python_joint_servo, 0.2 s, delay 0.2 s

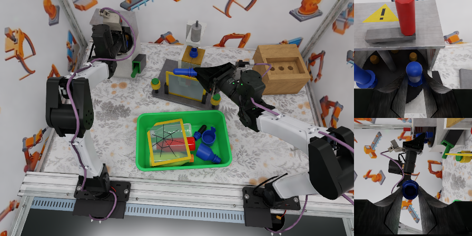R joints 30 84 46 37 -12 90, 362 -21 273, 75 66 -4, -3 -3 -100, 24. L joints 0 110 77 22 3 1, 584 296 204, 98 -6 -19, -7 -100 -1, 22. Camera -131 35 850, 47 1 -88, 5 -100 1
right.servo_j([0.531, 1.474, 0.795, 0.646, -0.206, 1.572])
right.gripper.move(0.024)
left.servo_j([0.006, 1.912, 1.348, 0.392, 0.055, 0.024])
left.gripper.move(0.022)

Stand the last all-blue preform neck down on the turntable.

right.servo_j([0.532, 1.465, 0.791, 0.683, -0.200, 1.591])
right.gripper.move(0.012)
left.gripper.move(0.010)
